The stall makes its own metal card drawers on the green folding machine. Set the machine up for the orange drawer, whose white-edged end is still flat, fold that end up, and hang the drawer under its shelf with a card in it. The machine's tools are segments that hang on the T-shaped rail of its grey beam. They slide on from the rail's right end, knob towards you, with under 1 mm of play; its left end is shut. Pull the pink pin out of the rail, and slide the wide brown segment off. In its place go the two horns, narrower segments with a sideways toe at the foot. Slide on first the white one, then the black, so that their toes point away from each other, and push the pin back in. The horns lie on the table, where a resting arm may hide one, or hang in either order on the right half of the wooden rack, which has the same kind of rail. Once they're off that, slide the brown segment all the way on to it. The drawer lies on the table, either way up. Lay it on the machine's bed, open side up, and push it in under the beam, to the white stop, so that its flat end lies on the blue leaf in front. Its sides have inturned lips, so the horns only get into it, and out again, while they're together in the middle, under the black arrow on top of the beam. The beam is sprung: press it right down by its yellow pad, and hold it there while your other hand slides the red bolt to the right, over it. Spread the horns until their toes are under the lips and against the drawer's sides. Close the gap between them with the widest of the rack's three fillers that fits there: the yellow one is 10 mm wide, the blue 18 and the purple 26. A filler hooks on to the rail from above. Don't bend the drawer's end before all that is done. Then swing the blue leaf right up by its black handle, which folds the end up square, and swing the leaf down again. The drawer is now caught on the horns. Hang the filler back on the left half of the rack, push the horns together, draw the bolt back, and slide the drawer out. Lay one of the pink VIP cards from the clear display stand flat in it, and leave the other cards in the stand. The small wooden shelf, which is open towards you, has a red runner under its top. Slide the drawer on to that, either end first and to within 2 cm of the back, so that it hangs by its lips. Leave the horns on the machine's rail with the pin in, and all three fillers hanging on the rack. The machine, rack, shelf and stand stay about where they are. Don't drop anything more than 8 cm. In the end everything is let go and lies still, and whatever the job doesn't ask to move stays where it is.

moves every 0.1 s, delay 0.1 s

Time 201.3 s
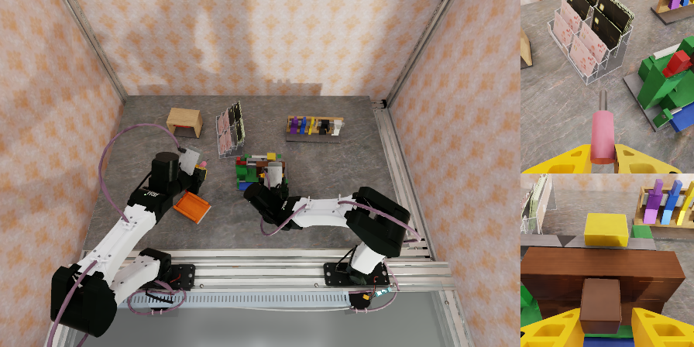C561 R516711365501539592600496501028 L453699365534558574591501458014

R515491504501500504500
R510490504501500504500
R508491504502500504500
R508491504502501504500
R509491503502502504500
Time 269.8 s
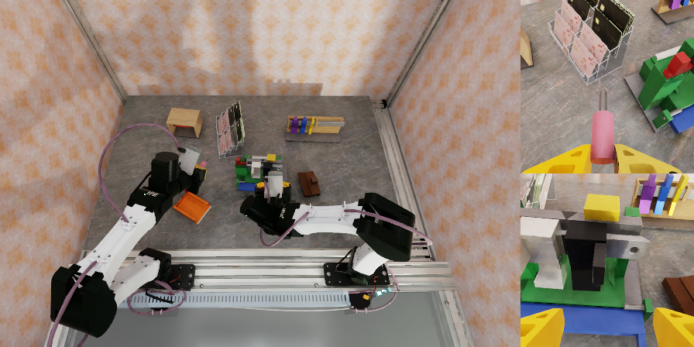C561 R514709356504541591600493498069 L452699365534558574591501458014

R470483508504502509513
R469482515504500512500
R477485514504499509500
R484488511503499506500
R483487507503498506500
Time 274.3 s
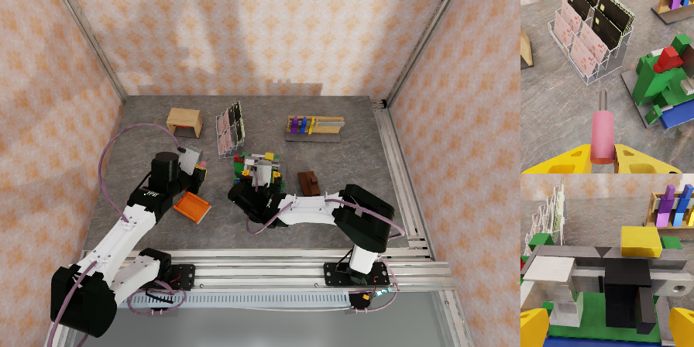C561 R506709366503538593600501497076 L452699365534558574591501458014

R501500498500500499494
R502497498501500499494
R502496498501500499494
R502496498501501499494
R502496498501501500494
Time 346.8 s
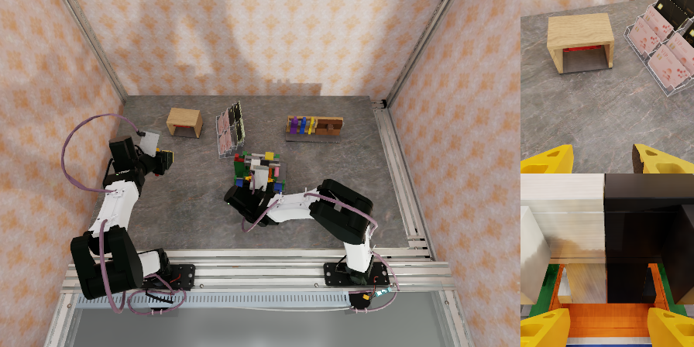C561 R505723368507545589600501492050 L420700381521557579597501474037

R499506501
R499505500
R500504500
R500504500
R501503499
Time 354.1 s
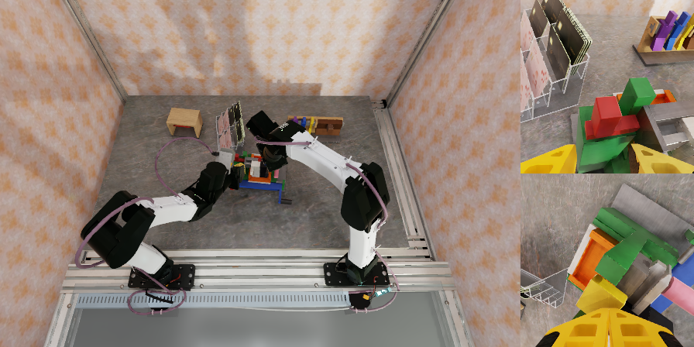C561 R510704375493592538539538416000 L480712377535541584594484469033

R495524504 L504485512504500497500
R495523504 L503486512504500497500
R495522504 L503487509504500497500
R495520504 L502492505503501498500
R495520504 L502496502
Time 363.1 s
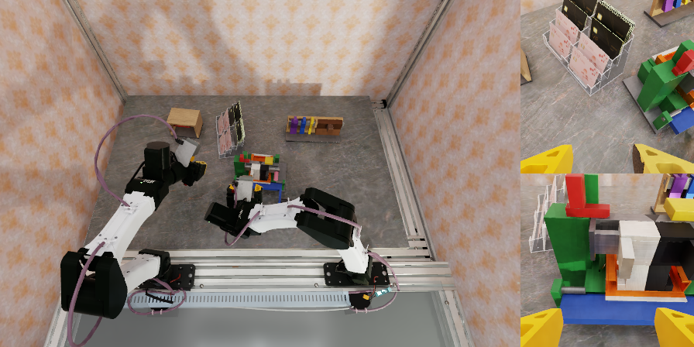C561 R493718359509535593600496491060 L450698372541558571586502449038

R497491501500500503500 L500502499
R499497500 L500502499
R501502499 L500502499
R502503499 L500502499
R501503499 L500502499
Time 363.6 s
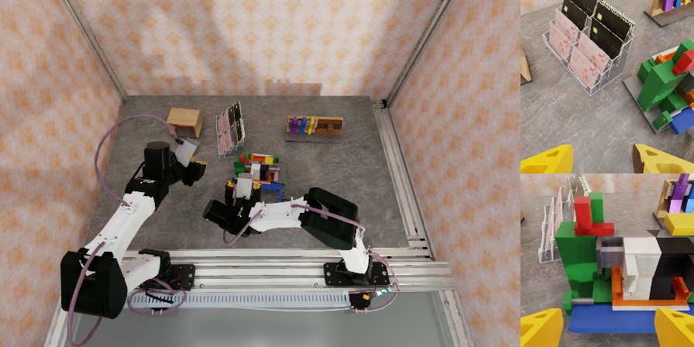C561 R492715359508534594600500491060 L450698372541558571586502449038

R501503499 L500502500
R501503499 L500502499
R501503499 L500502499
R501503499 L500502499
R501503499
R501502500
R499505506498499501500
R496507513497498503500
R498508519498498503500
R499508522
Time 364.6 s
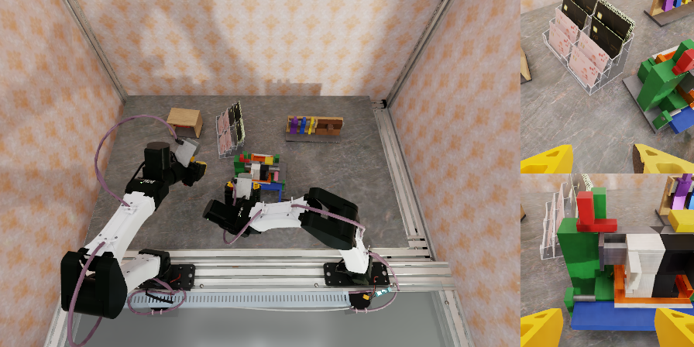C561 R491716360507536593600501493060 L450699372541558571586502449038

R502509523
R503509520499499500500
R504509516500500498500
R506508514501501497500
R505508510501501497500
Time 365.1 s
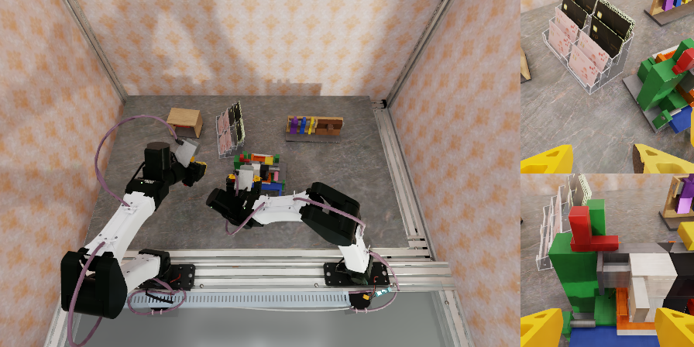C561 R493716367507536593600501492060 L450699372541558571586502449038

R504509507
R503509506
R503509506
R503509506
R503509505
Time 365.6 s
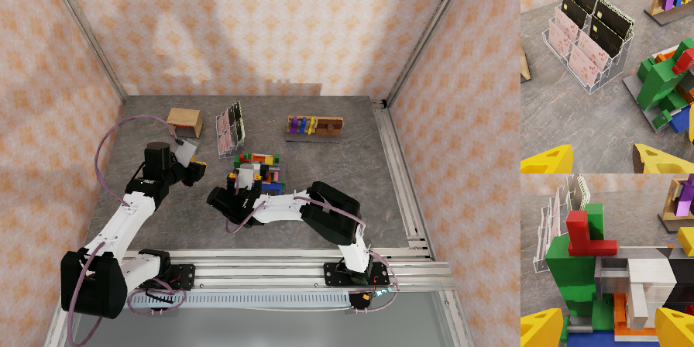C561 R493715367507536593600501492060 L450699372541558571586502449038

R503510504
R502510503
R502509501
R501507500
R501503500
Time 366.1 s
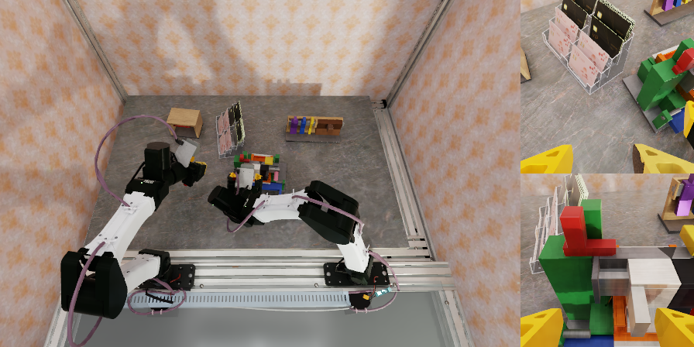C561 R493718368508536593600500492060 L450699372541558571586502449038

hold
hold
hold
R501499500501501500460
R501499500501501500460
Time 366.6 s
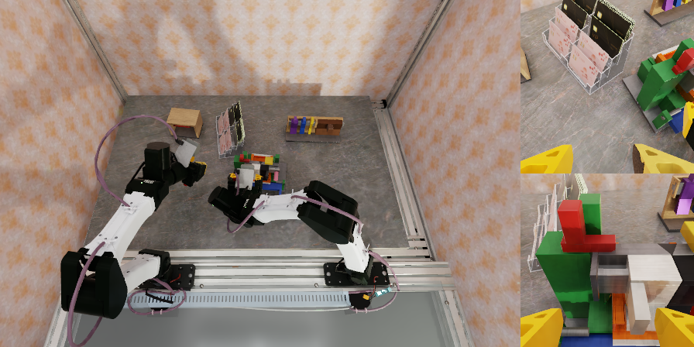C561 R494718368508535593600500491031 L450699372541558571586502449038

R501499500501500500480
hold
hold
hold
hold
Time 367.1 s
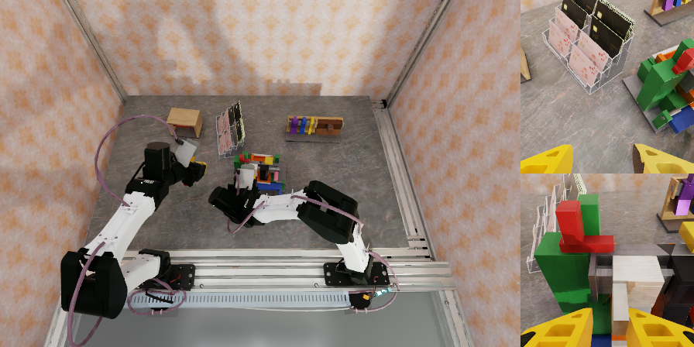C561 R494718368508535593600500491021 L450699372541558571586502449038

hold
hold
hold
R499499500500500500517
R499499500500500500517
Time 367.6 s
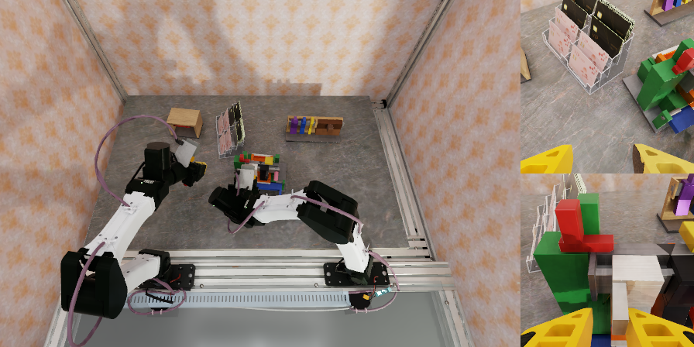C561 R494718368508535593600499491032 L450699372541558571586502449038

R499499500500500500509
hold
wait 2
R503497492500502498500
R508496483501503496500
R506492477501503497500
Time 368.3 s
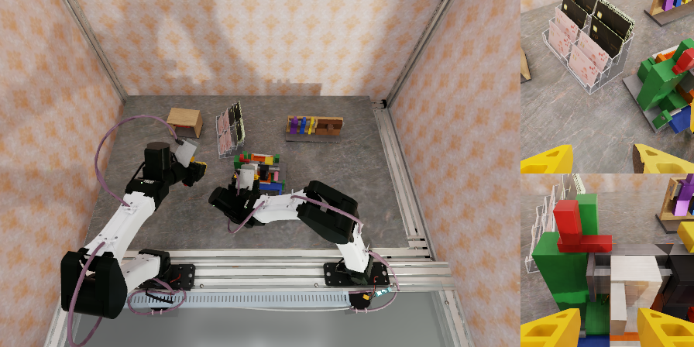C561 R495718368510534593599498490037 L450699372541558571586502449038

R501486473501502499500
R506485473501501502507
R514484475502500504507
R528484478503500507517
R537483480503500510514
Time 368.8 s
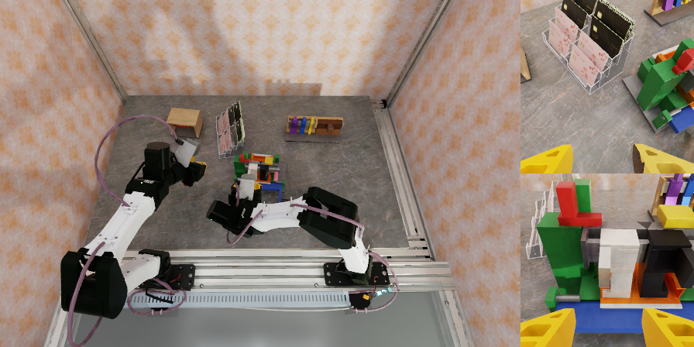C561 R498718358510534594599496491050 L450699372541558571586502449038

R538485490502499510522
R534486499501498510515
R526489510500498508518
R520491519500497506511
R511497522499497504505
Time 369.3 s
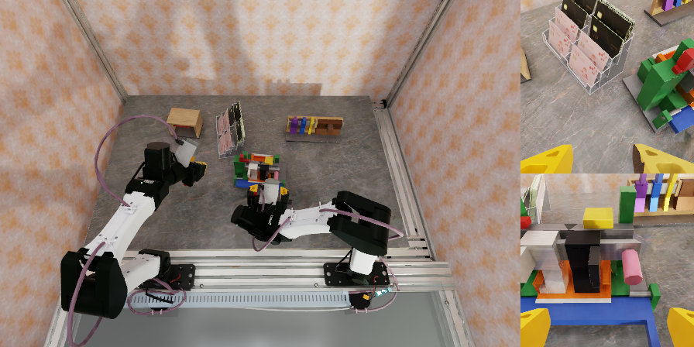C561 R514716357510533594599500490082 L450699372541558571586502449038

R505502521498497502500
R498501517499496503500
R497502515499496502500
R499504511498497501500
R500506510497498500500
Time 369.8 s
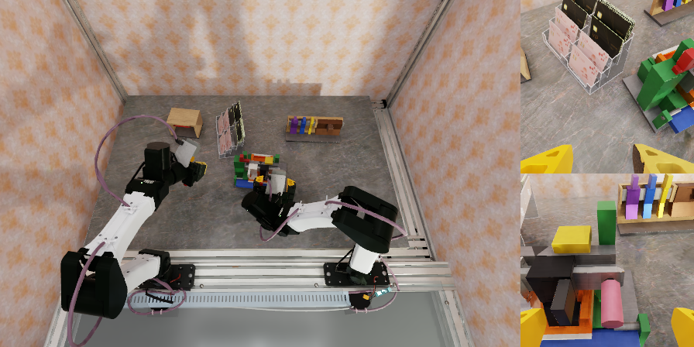C561 R518716364510532594599500489082 L450699372541558571586502449038

R499507506497498500500
R497507503497497501500
R495505502498497502500
R495505501498497502500
R496505501498497502500
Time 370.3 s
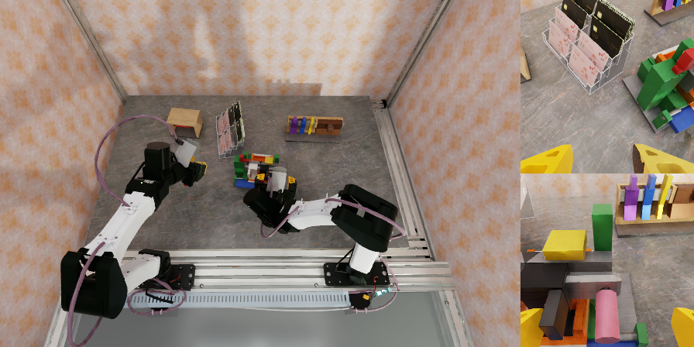C561 R519716366511533594599499489082 L450699372541558571586502449038

R496505501498497501500
R497505501
R498504500
R499503499
hold
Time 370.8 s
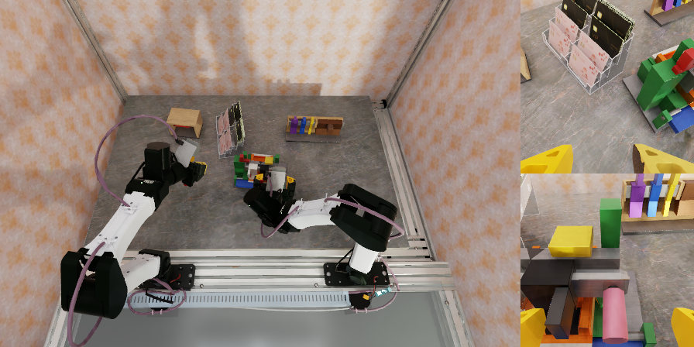C561 R518718366508535593600500491082 L450699372541558571586502449038

hold
hold
hold
R501500500500501500460
R501500500500501500460
R500500500500501500477
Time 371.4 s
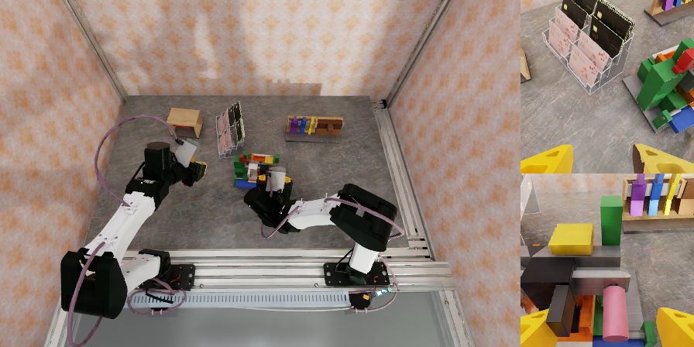C561 R517718366508535593600500492042 L450699372541558571586502449038

hold
hold
hold
hold
hold
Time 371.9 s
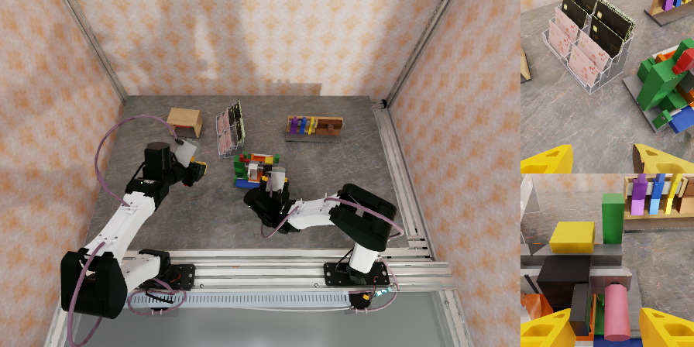C561 R517718366508535593600500492040 L450699372541558571586502449038

R501498500
hold
hold
hold
hold
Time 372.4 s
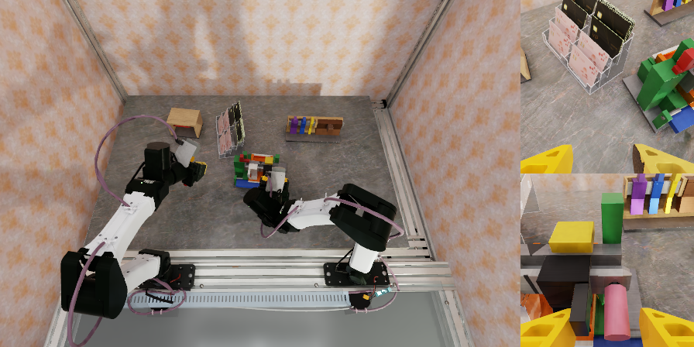C561 R517718366508536593600500491040 L450699372541558571586502449038

hold
hold
hold
hold
hold
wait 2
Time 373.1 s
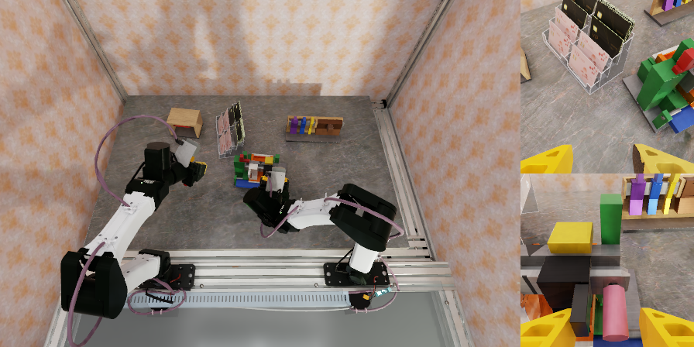C561 R518718366509535593600499491040 L450699372541558571586502449038

hold
R500499500500500500518
R500499500500500500518
R499500500500499501509
R497501500
R497501500
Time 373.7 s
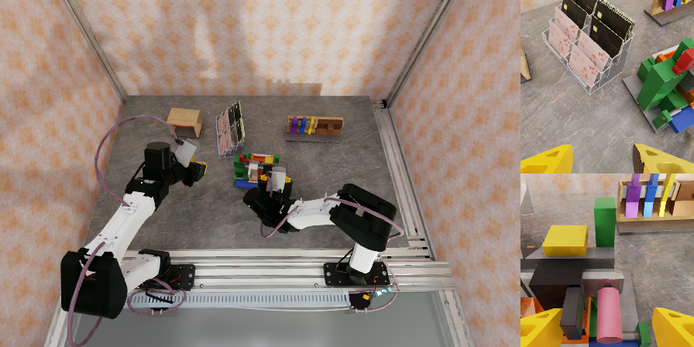C561 R518717366511534593599498489057 L450699372541558571586502449038

R497501500
R502500491499500499500
R507499483499502497500
R508497476499502496500
R506493471499501495500
R509481476497499496500
R513472482495499495500
R520454490493499496500
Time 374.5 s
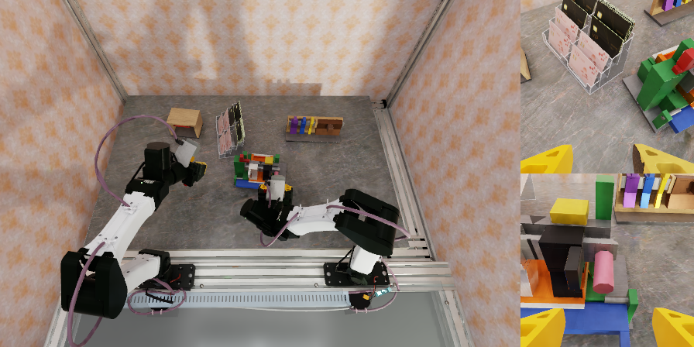C561 R520716357511537592599492491057 L450699372541558571586502449038

R524443493491499495500
R526437495489497496494
R526437497488496496494
R526444505487494496493
R524449511486492496500
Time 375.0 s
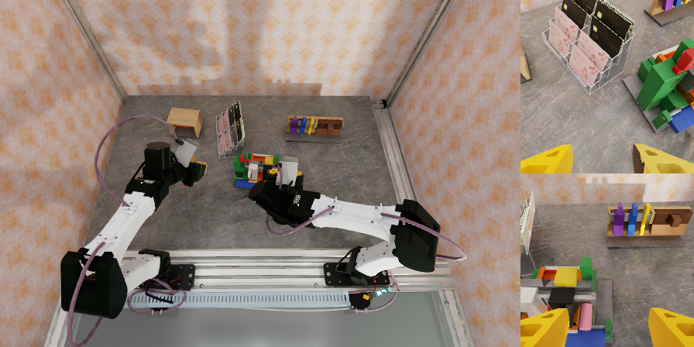C561 R526688358508543590600497493050 L450699372541558571586502449038

R523460523485490497493
R519467532485489499494
R516477545488489502492
R511483555491488504495
R508502563492489503493
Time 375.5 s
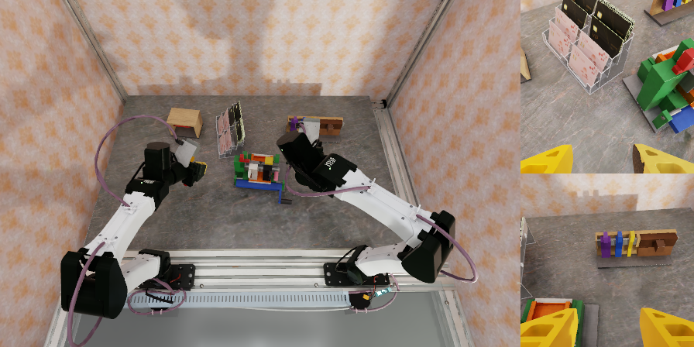C561 R538671375506553585600500493038 L450699372541558571586502449038

R504514569494489503495
R501524568496490503495
R498526567499491504500
R496530564501492504500
R495534563502492504500
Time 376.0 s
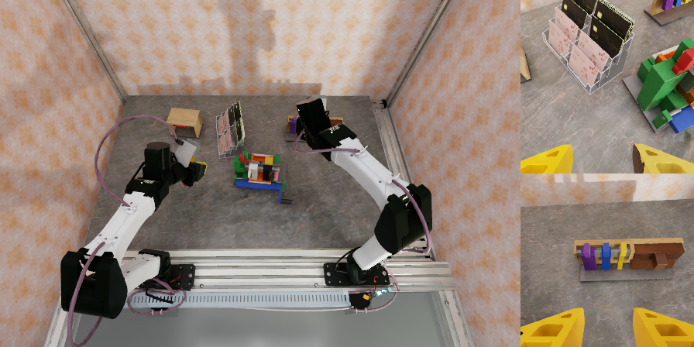C561 R546686400506564576600498494032 L450699372541558571586502449038

R496534559503493504495
R496532556503494504495
R495525546504495504500
R494520539505496504500
R494515526504496503500
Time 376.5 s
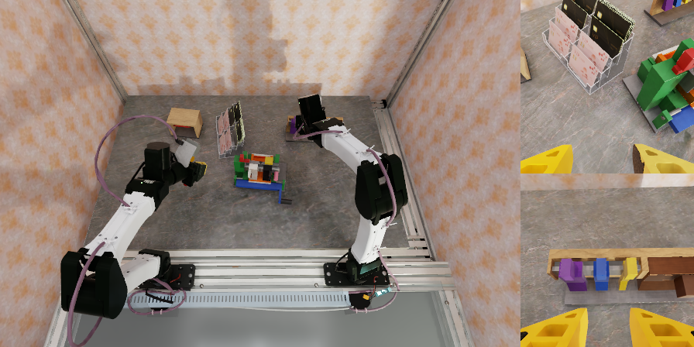C561 R548705416505569573600497496027 L450699372541558571586502449038

R495513519503497503500
R495505514503497503500
R495499512504497503500
R494496511504497503500
R494496511504497503500
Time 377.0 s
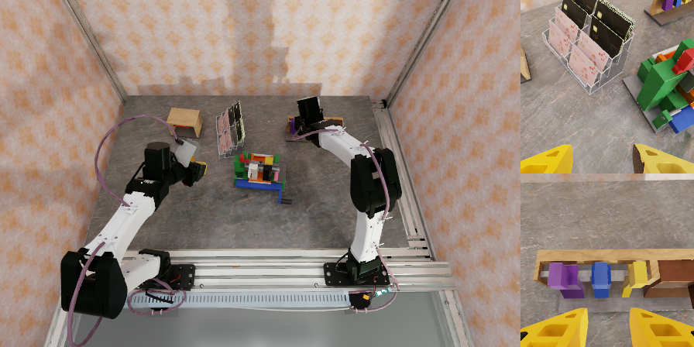C561 R548709418505569572600497496027 L450699372541558571586502449038

R495497510504497503500
R495497510504497503500
R496497509503497503500
R497498506502498502500
R497498503
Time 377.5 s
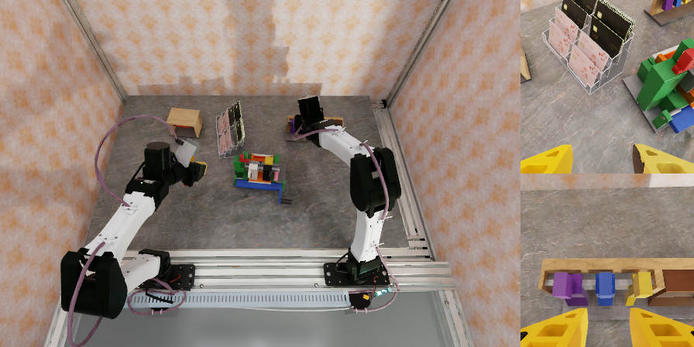C561 R548709421502567574600499498027 L450699372541558571586502449038

R498498502
R499498501
hold
hold
hold
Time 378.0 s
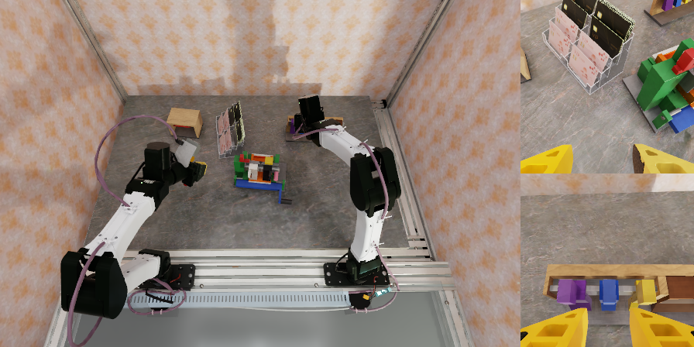C561 R547708421501566575600500498027 L450699372541558571586502449038

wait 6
R500505503501500500500
R500508508502500501500
R500508508
R501508508502500501495
R502504508502500501495
R502503509
R502505508
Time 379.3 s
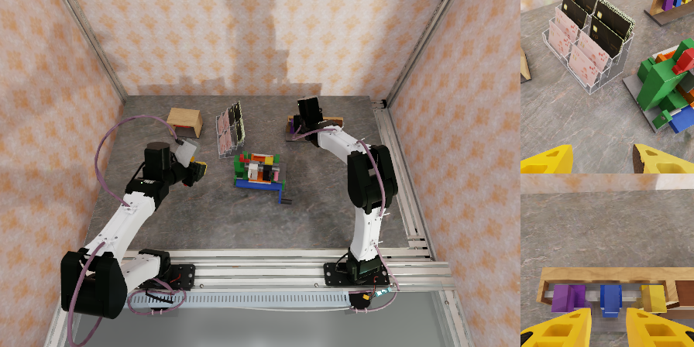C561 R547712424501566575600500498023 L450699372541558571586502449038

R502505508501501500500
R502505507
R502502506
R502500504
R502498503
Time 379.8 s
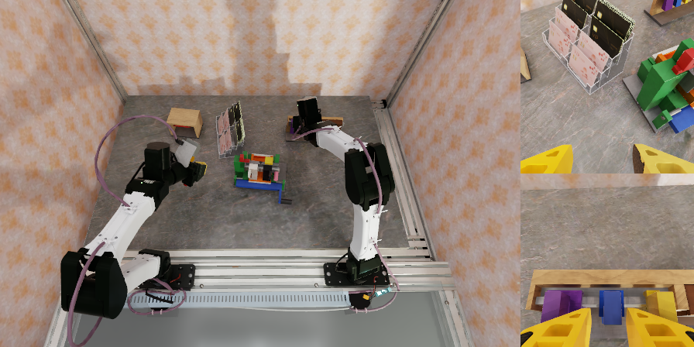C561 R547715425501567575600500498023 L450699372541558571586502449038

R502497503
R502498502
R501499501
hold
hold
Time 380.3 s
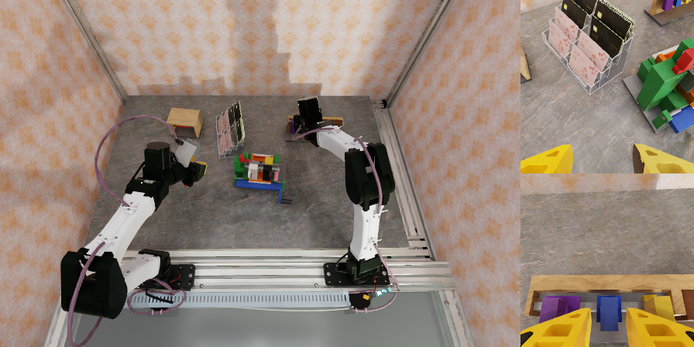C561 R547714426501565576600501498023 L450699372541558571586502449038

hold
hold
R500501499499500500495
R500501500499500500495
R500500500499500500495
R500500500499500500495
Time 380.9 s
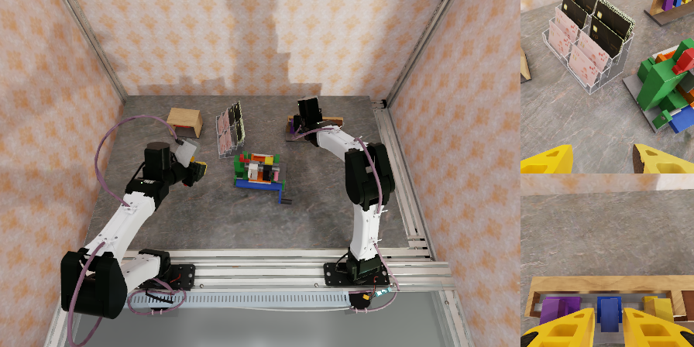C561 R547714426501565576600501498017 L450699372541558571586502449038

R500501499499500500495
R500503498499500499495
R501503498499500499495
R501503498499500499495
R500503498499500500495
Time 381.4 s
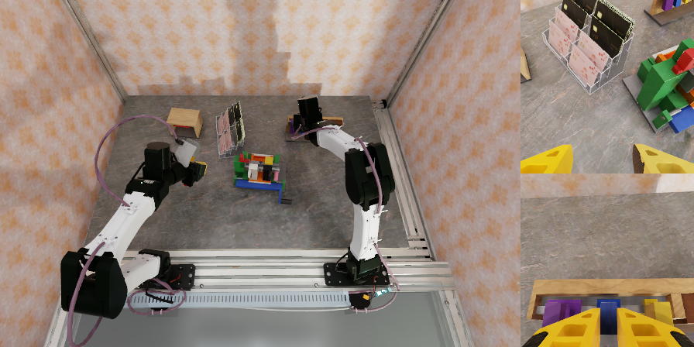C561 R547713427501565576600501498010 L450699372541558571586502449038

R500503498499500500495
R500503498499500499495
R500503498499500500509
R501503498
R501503498
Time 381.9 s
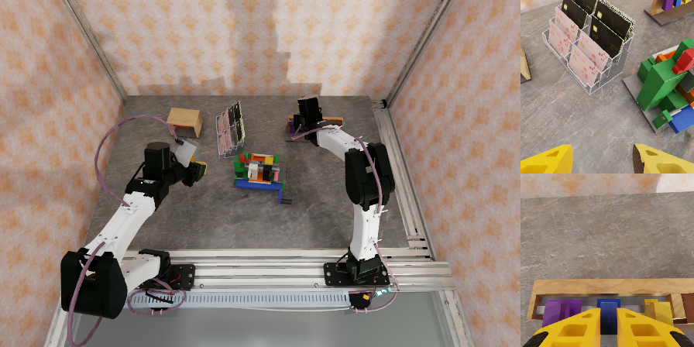C561 R547713427501565576600501498010 L450699372541558571586502449038

R500503498
R500503498
R500503498
R500503498
R500503498
R501502499
R501502499
R501502499
R500502499
R501502499
R501499499
R501495500501500500500
R501493498500500499500
R502490497
R501487499
R500484501501500500500
R500485501
R500485501
R500485501
R500485501
R500485501
R500486501
R500487501
R499488501
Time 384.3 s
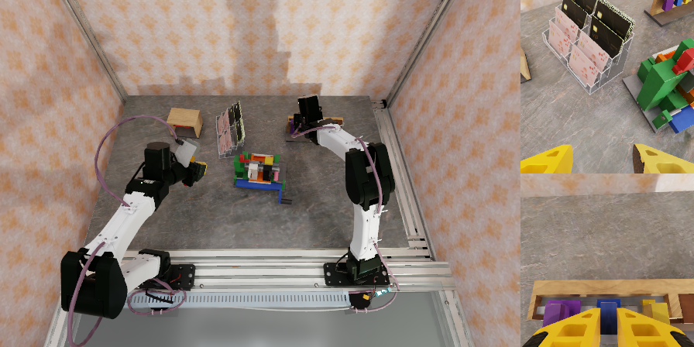C561 R547713426502566575600500498010 L450699372541558571586502449038

R499489501
R499489501
R499489501
R499490501
R499491502
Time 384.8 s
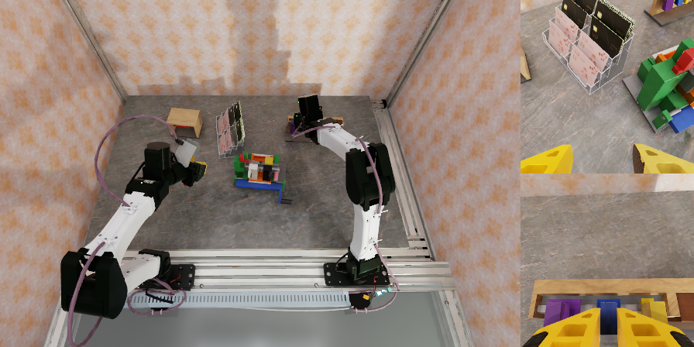C561 R548712426502566575600500498010 L450699372541558571586502449038

R499493502
R499496503
R499497503
R499497502
R499497502
R499497502
R499498502
R499498502
R499497502
R500498502
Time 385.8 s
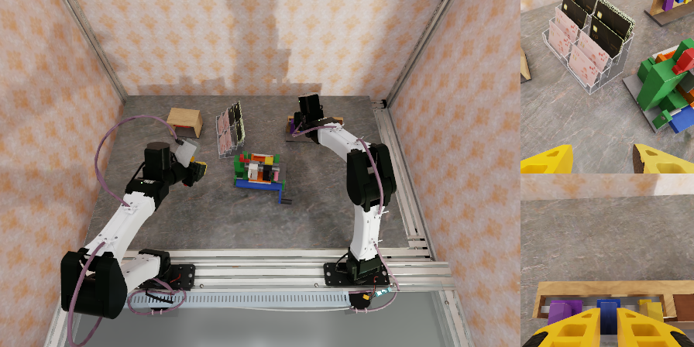C561 R548710426501565576600501498010 L450699372541558571586502449038

R500499502
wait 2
R499496497500500500506
R498492493
R500489484499502499500
R503488476499503499500
